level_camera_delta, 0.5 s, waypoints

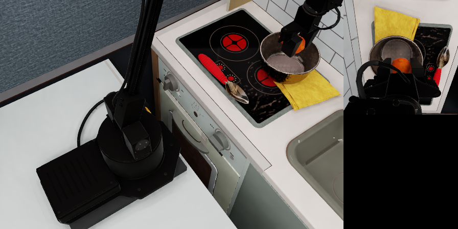R 231 476 484, 0 100 0, -80 0 -59, 30. Camera 570, 0 83 57, 100 0 0

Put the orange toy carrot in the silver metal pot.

R504543515501501500488
